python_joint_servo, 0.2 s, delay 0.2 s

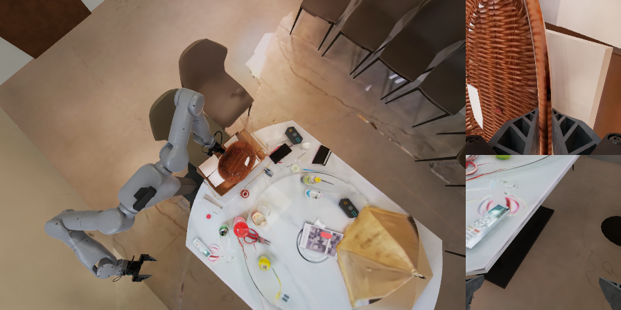R joints 7 49 -32 -121 50 7 34, 261 -398 185, 76 31 -57, 39 -92 3, 82. L joints 53 32 33 -132 8 16 30, 128 413 82, 64 10 -77, -76 -11 -64, 7. Camera 313 286 1427, -10 11 -99, 76 64 0
right.servo_j([0.118, 0.860, -0.563, -2.109, 0.870, 0.123, 0.585])
right.gripper.move(0.082)
left.servo_j([0.917, 0.551, 0.580, -2.303, 0.145, 0.276, 0.517])
left.gripper.move(0.007)

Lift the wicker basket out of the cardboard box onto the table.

left.servo_j([0.975, 0.728, 0.471, -2.394, 0.161, 0.185, 0.443])
left.gripper.move(0.000)
